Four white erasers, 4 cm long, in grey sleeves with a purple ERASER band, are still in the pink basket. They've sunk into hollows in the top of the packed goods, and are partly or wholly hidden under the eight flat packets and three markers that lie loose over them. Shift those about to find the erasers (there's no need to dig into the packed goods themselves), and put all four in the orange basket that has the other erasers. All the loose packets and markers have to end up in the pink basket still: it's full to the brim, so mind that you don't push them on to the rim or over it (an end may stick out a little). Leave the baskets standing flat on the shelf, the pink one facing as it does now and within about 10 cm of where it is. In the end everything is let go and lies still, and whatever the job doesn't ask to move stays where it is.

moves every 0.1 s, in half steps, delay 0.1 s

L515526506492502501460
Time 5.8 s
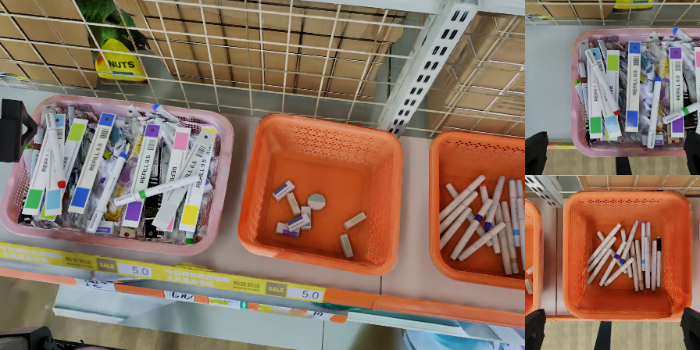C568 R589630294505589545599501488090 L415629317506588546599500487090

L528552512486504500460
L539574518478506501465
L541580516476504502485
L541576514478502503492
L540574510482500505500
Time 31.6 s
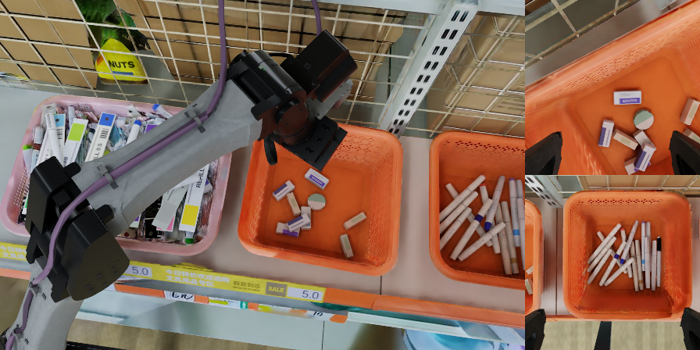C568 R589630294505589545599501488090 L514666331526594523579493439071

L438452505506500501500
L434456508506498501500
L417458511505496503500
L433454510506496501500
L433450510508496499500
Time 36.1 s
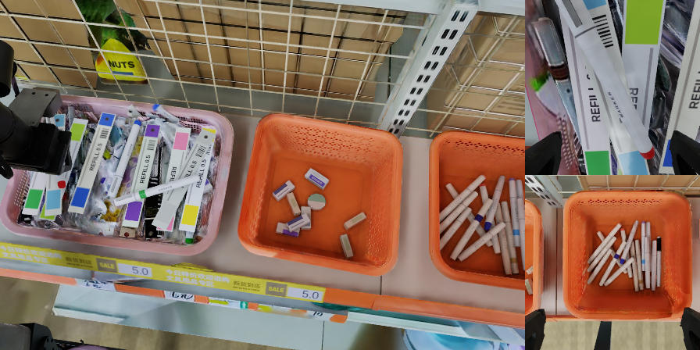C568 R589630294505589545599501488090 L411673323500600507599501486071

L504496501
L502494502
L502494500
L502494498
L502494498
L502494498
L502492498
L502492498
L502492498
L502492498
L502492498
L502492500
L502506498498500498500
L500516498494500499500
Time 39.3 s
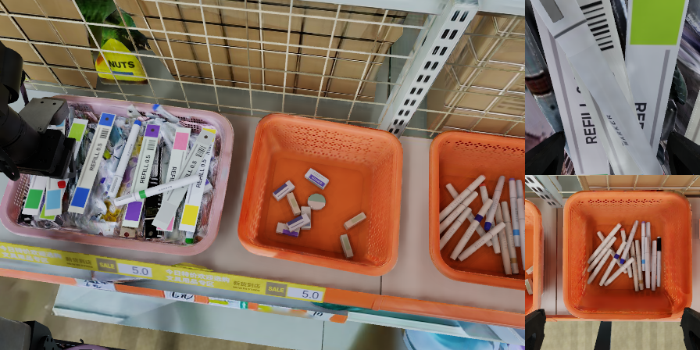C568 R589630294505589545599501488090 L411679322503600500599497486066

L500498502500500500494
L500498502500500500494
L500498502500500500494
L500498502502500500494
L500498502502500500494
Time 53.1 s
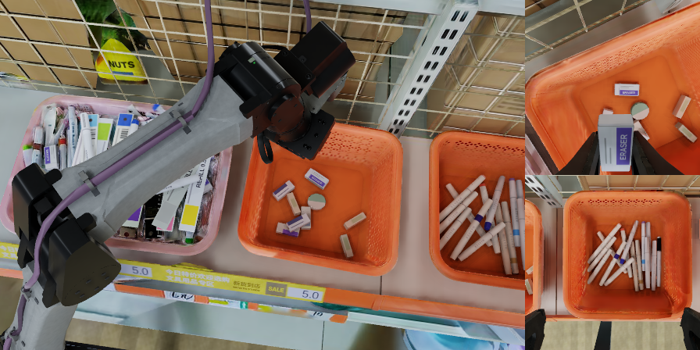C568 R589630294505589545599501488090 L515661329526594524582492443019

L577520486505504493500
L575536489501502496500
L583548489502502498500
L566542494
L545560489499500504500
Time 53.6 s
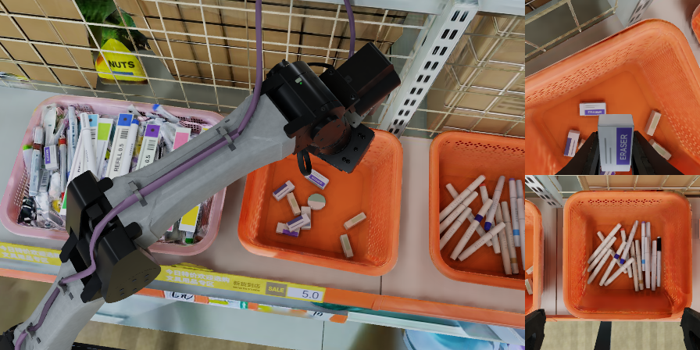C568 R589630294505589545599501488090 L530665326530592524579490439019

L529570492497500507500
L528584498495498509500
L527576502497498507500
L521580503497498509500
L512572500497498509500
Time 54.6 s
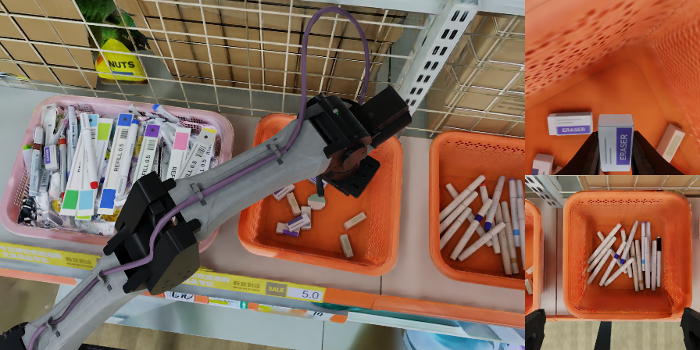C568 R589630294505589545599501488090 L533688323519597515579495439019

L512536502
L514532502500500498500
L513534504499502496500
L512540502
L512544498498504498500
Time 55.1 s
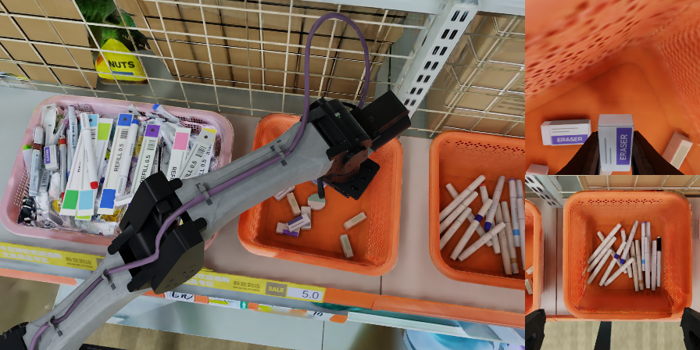C568 R589630294505589545599501488090 L533691323518597515579495439019

L512536500
L512532500
L510530500
L510524500498502498514
L510524500498502498509
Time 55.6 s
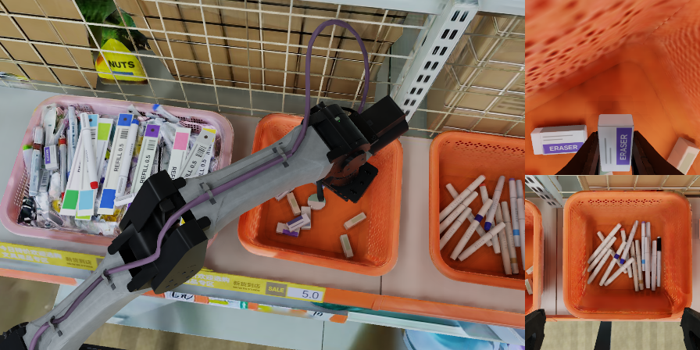C568 R589630294505589545599501488090 L534694323519597514578494438021

L508524501500500498505
L509522503
L509522503
L509518503
L507518503
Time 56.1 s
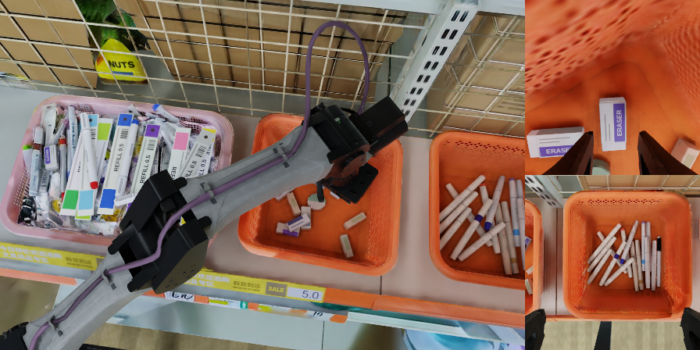C568 R589630294505589545599501488090 L534694323519597513578493438029

L506518501
L506518501
L506518501
L509516503
L509514503
L509514503
L509514503
L509514503
L509514503
L509514503
L509514503
L509514503
L509514503
L513464506505500491500
L520416511511500482500
L516368514516500473500
L513324516521498466500
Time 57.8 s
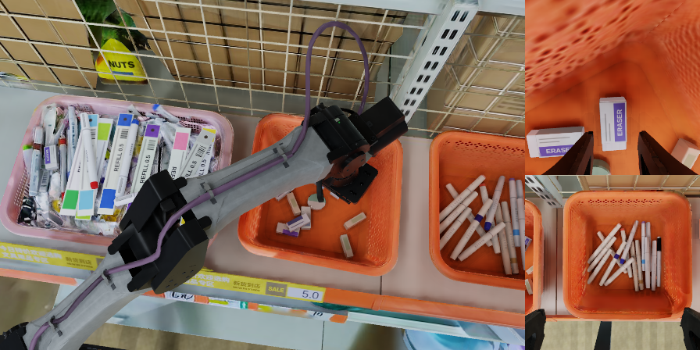C568 R589630294505589545599501488090 L534693323520597514578493438029

L510348515520498471500
L479364519517492475500
L445398522512486484500
L419436524507482493500
L418442531509480495500
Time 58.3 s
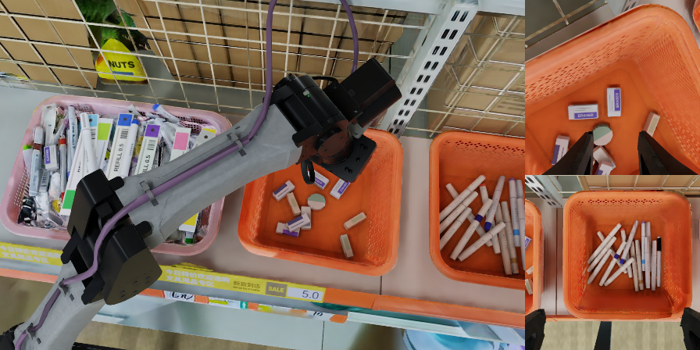C568 R589630294505589545599501488090 L528669325530593522579488440029

L426450531509480495500
L451462524509484495500
L449474522508484497500
L440480521506482497500
L424482521504480499500
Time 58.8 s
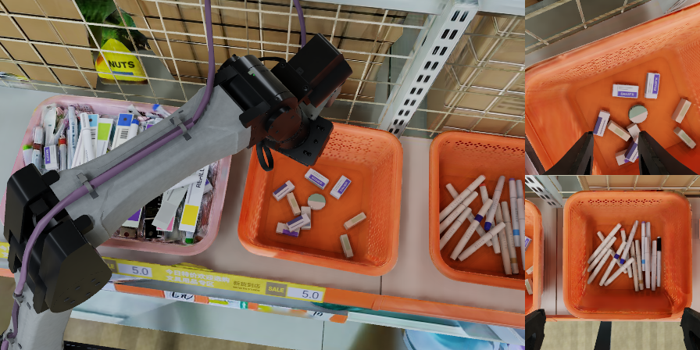C568 R589630294505589545599501488090 L512664328526593525585490448029

L439476523508482497500
L441474523508482497500
L438478519508482499500
L426482517504480499500
L436482518506482499500
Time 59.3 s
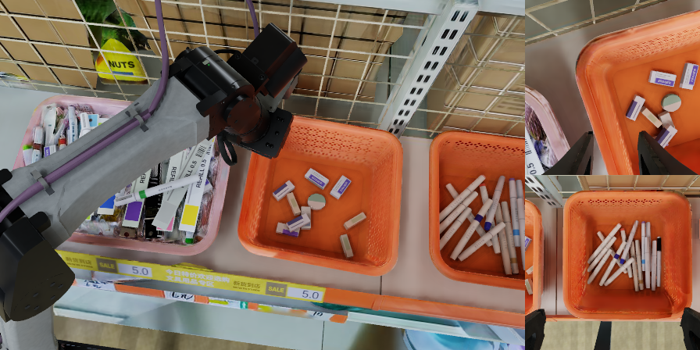C568 R589630294505589545599501488090 L497664331520595525590492458029

L434480518506482499500
L431484512504482501500
L421486510502480502500
L433486510502484502500
L430486508503484504500
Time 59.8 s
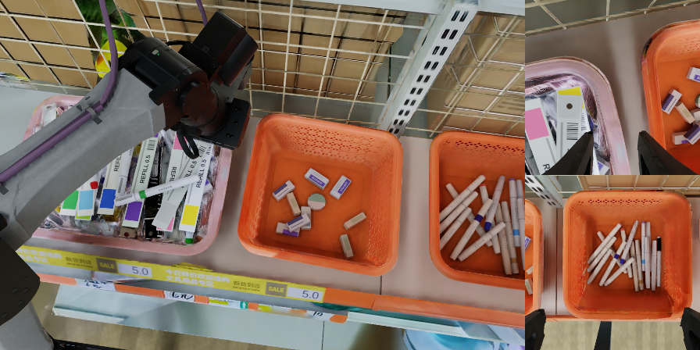C568 R589630294505589545599501488090 L482663333515596525595494469029

L428490505503484504500
L415492503501482504500
L430490502503486504500
L430488502503486504500
L427492501501486504500
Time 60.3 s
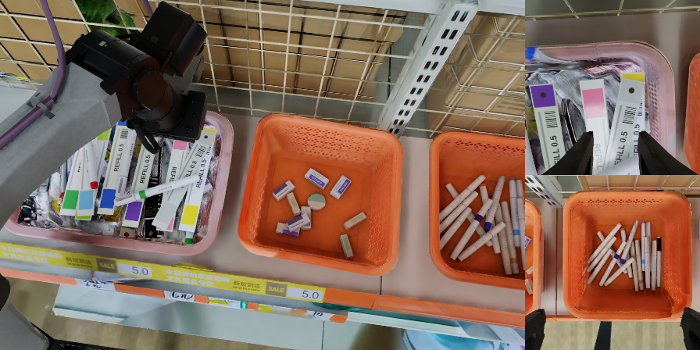C568 R589630294505589545599501488090 L466662334510596525598495481029

L415494499499484506500
L429494501501488504500
L431494496501488504500
L428494495501488504500
L416494494499486504500
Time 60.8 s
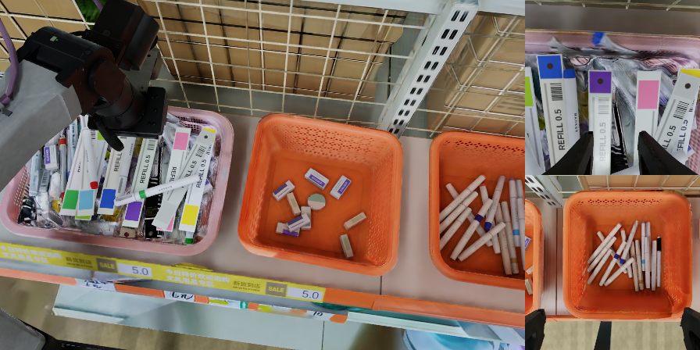C568 R589630294505589545599501488090 L451662334505597523600497491029

L430494494501488504500
L432494492499488504500
L430496490499488504500
L420496490499486504500
L430496490498488502500
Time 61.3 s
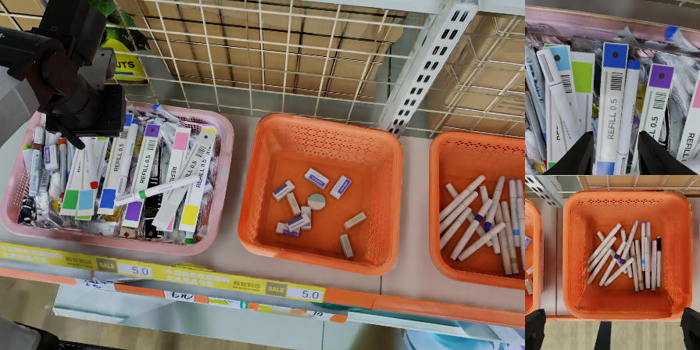C568 R589630294505589545599501488090 L436662334500598520600499503029

L433496488498490502500
L431496488498490502500
L421498486498486502500
L435498487498488502500
L448512488494492501500
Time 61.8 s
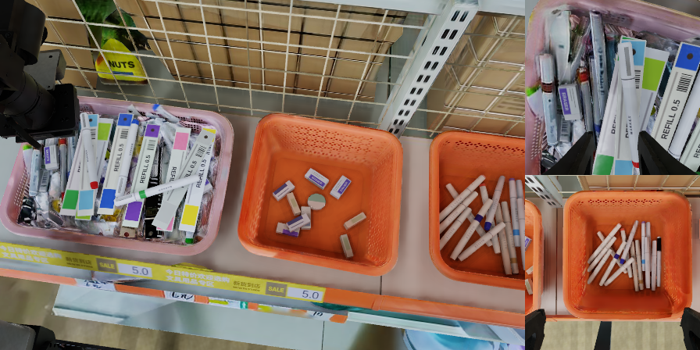C568 R589630294505589545599501488090 L419662332496598517599501515029

L458524490490494501500
L460534492488494500500
L463538493486494500500
L471540494486496500500
L485530496490498500500
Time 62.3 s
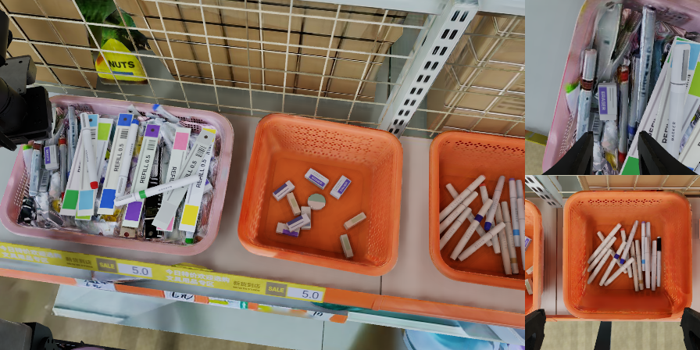C568 R589630294505589545599501488090 L409665331495599512598503521029

L496528499494502499500
L502530500495504497500
L504534499495504497500
L502534502497502494500
L503532506
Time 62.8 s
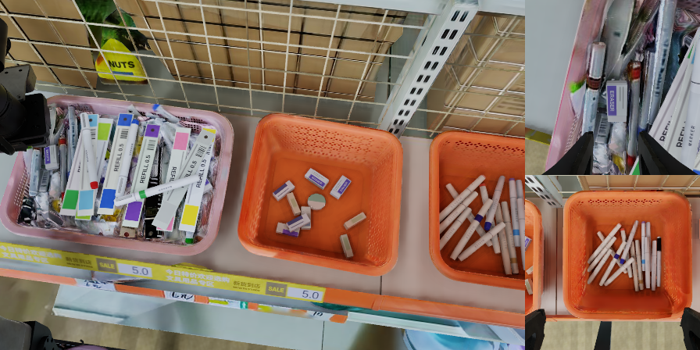C568 R589630294505589545599501488090 L408668329496600508598503521029

L503532508501502494500
L505528507
L505522507
L503516508
L503514508
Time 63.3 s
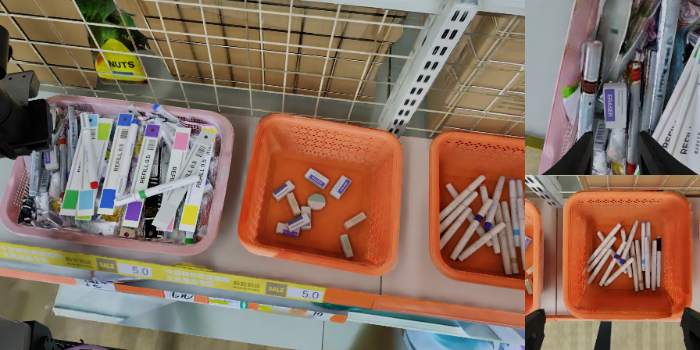C568 R589630294505589545599501488090 L408671329498600508598501520029

L503514506
L503514504
L503514504
L503514504
L503514504
L503514504
L503514504
L503514504
L503514504
L501512504
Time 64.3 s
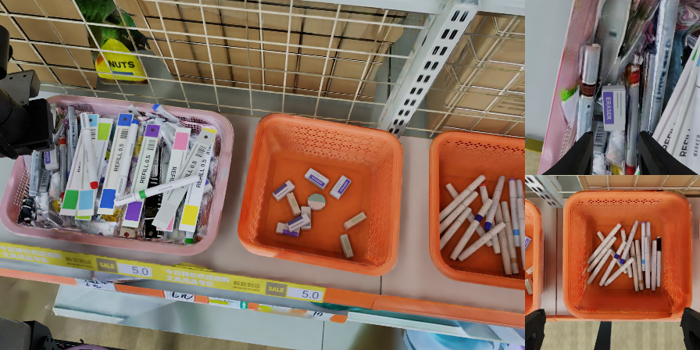C568 R589630294505589545599501488090 L408672329498600508598500520029

L501508504
L500504502
L500504502
L500504502
L500504502
hold
L500504502
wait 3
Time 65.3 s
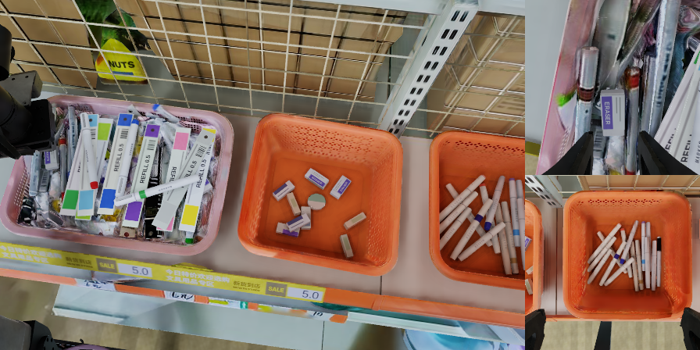C568 R589630294505589545599501488090 L408673330499600508598500520029

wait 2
L500512498494500499500
L500526498490500500500
L499534496488500500500
L498532498490500500500
L498522500494500499500
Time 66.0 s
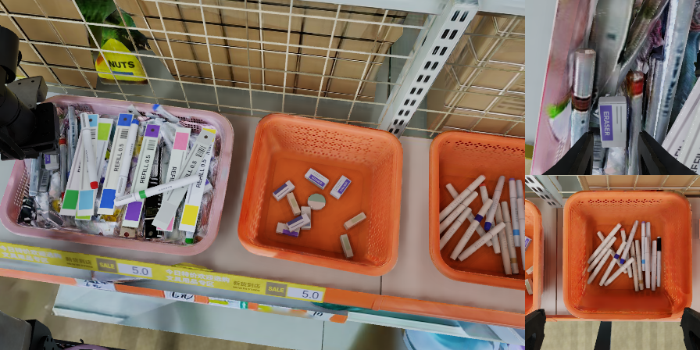C568 R589630294505589545599501488090 L408677330499600503598500520029

L498518498494500499500
L498516498494500499500
L500516498494500499500
L500516498494500501500
L500510500
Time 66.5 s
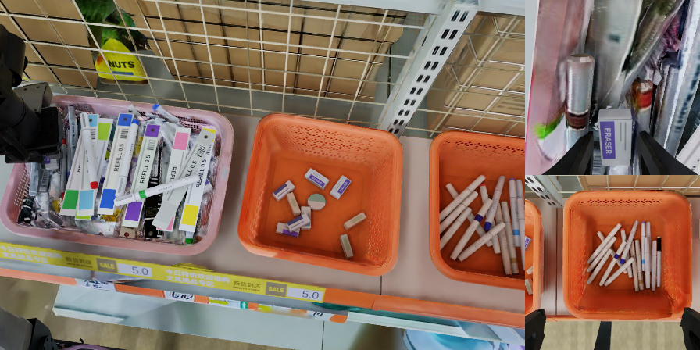C568 R589630294505589545599501488090 L408681329500600499598501520029

L500502500
L500496500
L500496500
L500496500
L500496500
L500496500
L500496500
L500496500
L502496500
L500496502
L500496502
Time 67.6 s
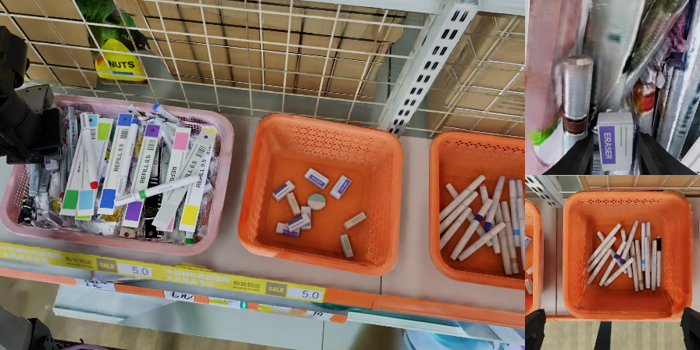C568 R589630294505589545599501488090 L408682329500600497598501520029

L498496502
L500496502
L500496502
L500496502
L499496504502500500495
L499496504502500500495
L501496504502500500490
L500496502502500500490
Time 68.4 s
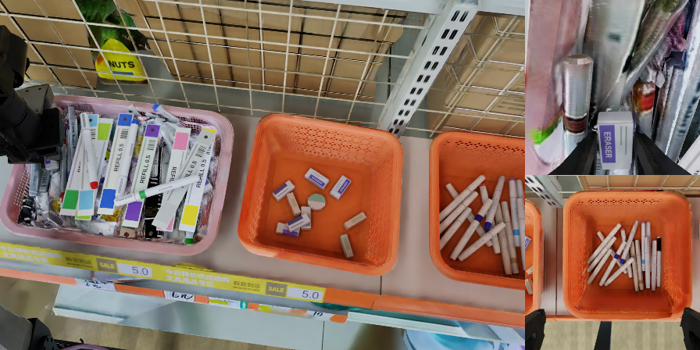C568 R589630294505589545599501488090 L408682329500600497598501520023

L500498502502500500490
L500498502502500500490
L500498502502500500495
L500498502502500500495
L501454506518500501495
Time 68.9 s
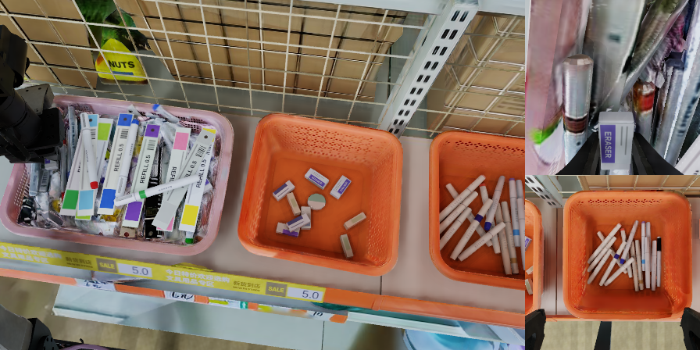C568 R589630294505589545599501488090 L408682329500600497598501520019

L501410510535500503505
L526376508547504503500
L549364505551510504500
L575410499536514501500
L586460495518516499500
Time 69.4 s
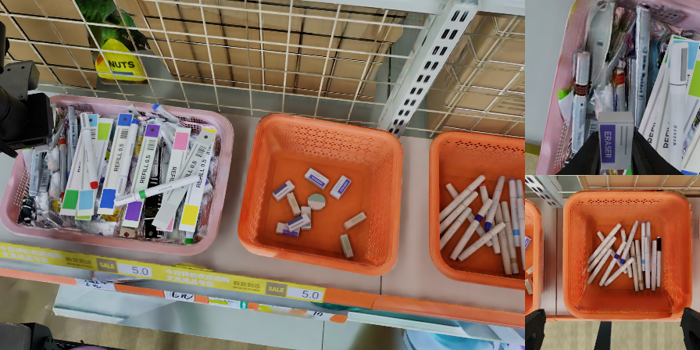C568 R589630294505589545599501488090 L412664330499598519599498516019

L584494493506514499500
L556504496502508500500
L556502496504508499500
L562500497506508499500
L578500496508512499500
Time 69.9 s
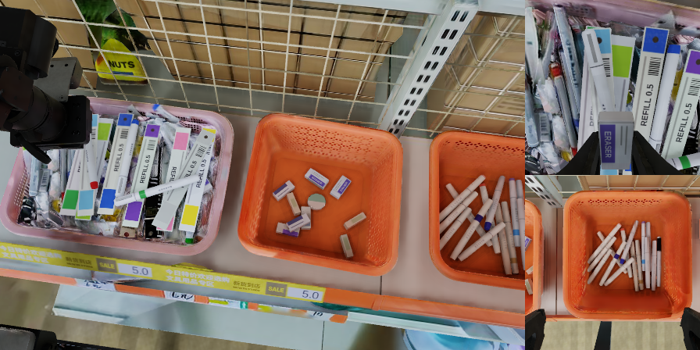C568 R589630294505589545599501488090 L428661329503597523600497503019

L563500499508508499500
L559500501508506499500
L563500501508506499500
L577502501508510499500
L563502503508508499500
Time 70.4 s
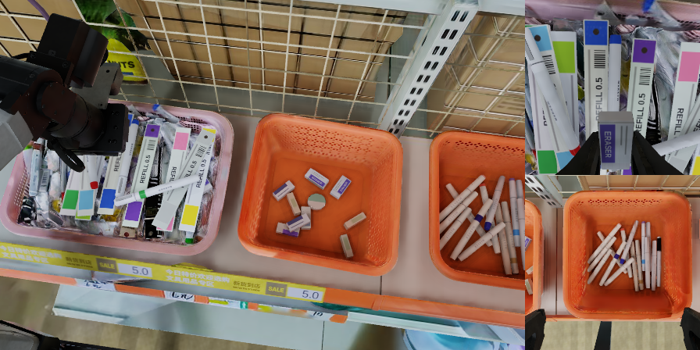C568 R589630294505589545599501488090 L443661327506597524600496493019

L562498507508508497500
L568494508510508497500
L582490508512510496500
L568490508512508496500
L568490508511508494500
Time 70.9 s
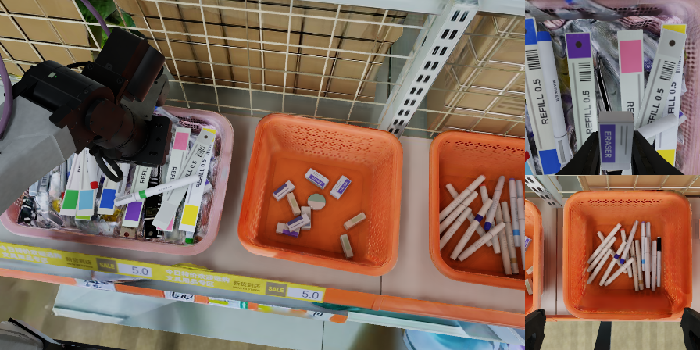C568 R589630294505589545599501488090 L458663324509597523598495482019

L570490508511508494500
L586488505511510494500
L572490505511508494500
L569490504511508492500
L571490503511508492500
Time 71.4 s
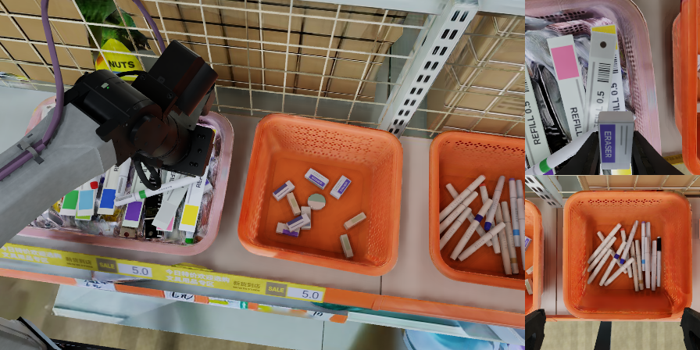C568 R589630294505589545599501488090 L472663321513596524596494472019

L585488501511510492500
L573488503509508493500
L573490501509508493500
L575490499509508493500
L586490495509512491500
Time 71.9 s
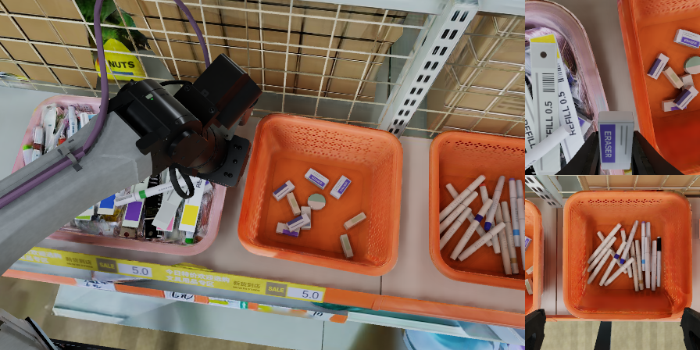C568 R589630294505589545599501488090 L485662318517596524593493464019

L572492497509508493500
L572490495509508491500
L576490493509510491500
L590488491508512489500
L572490495509508491500
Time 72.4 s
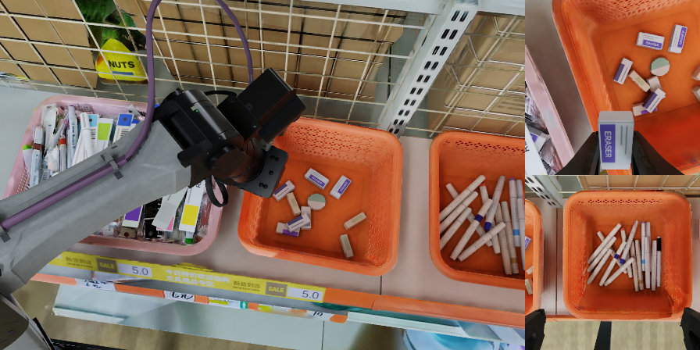C568 R589630294505589545599501488090 L499662315521595524589491455019

L573494491507510491500
L577496488505510491500
L591498486505512491500
L571498487505510491500
L564514482501510496500
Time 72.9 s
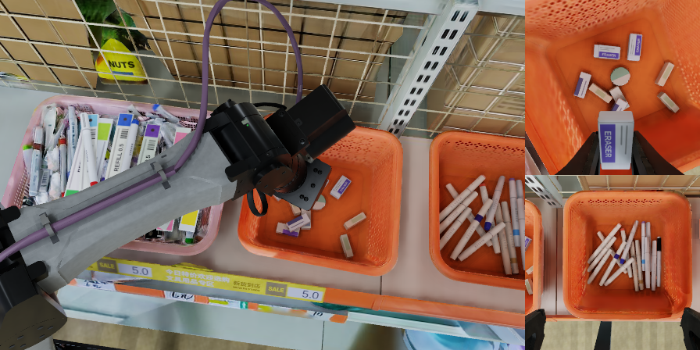C568 R589630294505589545599501488090 L514663311526594523584489447019

L564528484500510498500
L579538484498512498500
L557532487498508500500
L542544486496506503500
L529554490495504507500
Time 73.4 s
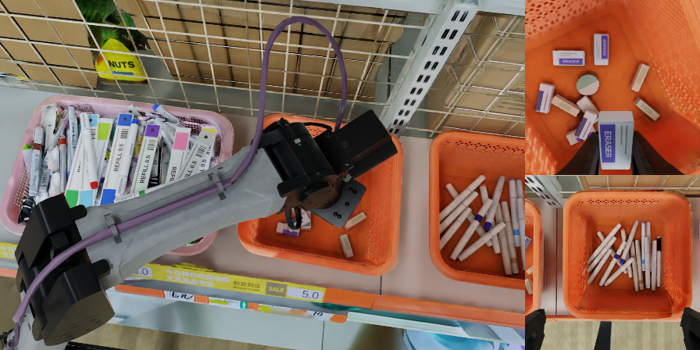C568 R589630294505589545599501488090 L525670307526595519580490441019

L531570493493504509500
L524558496495502507500
L513562492493502509500
L507552493495502509500
L503554495495500509500
